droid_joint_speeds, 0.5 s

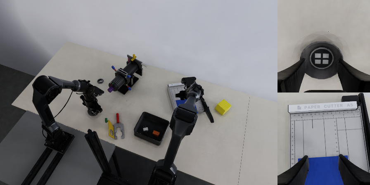R joints -2 123 -89 24 40 -47, 506 -286 90, 41 22 -89, 46 -89 -1, 51. L joints -17 98 -42 -1 38 -1, 238 219 38, 0 0 -100, -27 -96 0, 54. Camera -275 -278 1154, 54 21 -82, 36 -93 0

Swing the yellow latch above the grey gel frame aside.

[0.00, 0.00, 0.00, 0.00, 0.00, 0.00, 0.50, -0.12, -0.28, -0.26, 0.21, 0.25, -0.28, 0.47]
